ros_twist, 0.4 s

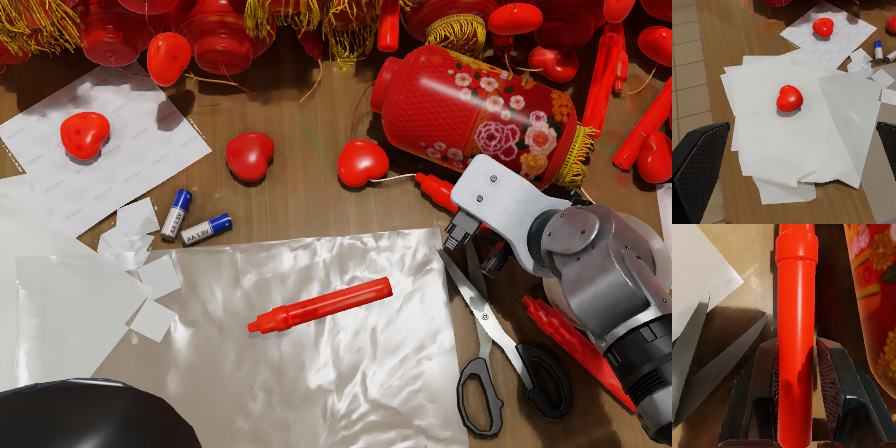R 258 -279 16, 47 22 -86, 68 -71 19, 19. L 165 276 217, 74 -31 -60, -38 -93 1, 82. Camera 42 -97 751, 31 -5 -95, -18 -98 -1

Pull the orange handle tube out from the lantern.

right_twist: {linear: {x: -0.025, y: 0.031, z: 0.047}, angular: {x: 0.19, y: 0.10, z: -0.26}}
right_gripper: {position: 0.000}
left_twist: {linear: {x: 0.000, y: -0.001, z: -0.002}, angular: {x: -0.01, y: 0.02, z: -0.01}}
left_gripper: {position: 0.082}
